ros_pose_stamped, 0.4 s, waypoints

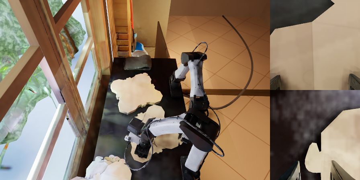R 9 114 36, 26 28 -92, 94 -31 17, 36. L 232 178 15, 10 -4 -99, -32 -95 1, 76. Camera 256 606 936, 3 -69 -72, -100 -4 0
right_pose: {position: {x: 0.0091, y: 0.1141, z: 0.0358}, orientation: {x: -0.785, y: -0.587, z: -0.193, w: 0.033}}
right_gripper: {position: 0.0356}
left_pose: {position: {x: 0.2318, y: 0.1784, z: 0.0153}, orientation: {x: 0.985, y: -0.161, z: 0.054, w: 0.013}}
left_gripper: {position: 0.0762}

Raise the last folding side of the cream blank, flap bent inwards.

right_pose: {position: {x: 0.0082, y: 0.1139, z: 0.0204}, orientation: {x: -0.785, y: -0.586, z: -0.195, w: 0.037}}
right_gripper: {position: 0.0362}
left_pose: {position: {x: 0.2073, y: 0.1887, z: 0.0018}, orientation: {x: 0.988, y: -0.157, z: 0.000, w: 0.003}}
left_gripper: {position: 0.0760}
